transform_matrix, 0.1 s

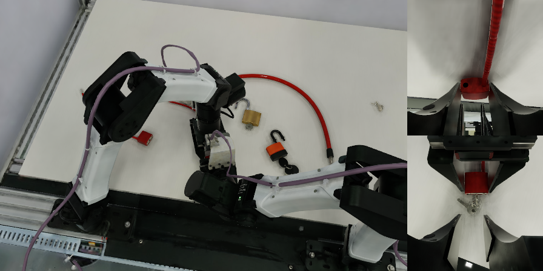R 151 28 37, 75 29 -60, 36 -93 0, 27. L 208 44 12, -17 -6 -98, 35 -94 -1, 34. Camera -197 6 867, 48 7 -87, 16 -99 1
right matrix: 0.556 0.357 0.750 0.151 0.212 -0.934 0.287 0.028 0.803 0.000 -0.596 0.037; gripper: 0.027
left matrix: 0.922 0.347 -0.171 0.208 0.343 -0.938 -0.055 0.044 -0.180 -0.008 -0.984 0.012; gripper: 0.034

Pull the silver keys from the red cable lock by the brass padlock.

right matrix: 0.558 0.368 0.743 0.155 0.226 -0.930 0.291 0.028 0.798 0.005 -0.602 0.033; gripper: 0.028
left matrix: 0.922 0.347 -0.171 0.208 0.342 -0.938 -0.055 0.044 -0.180 -0.008 -0.984 0.012; gripper: 0.000
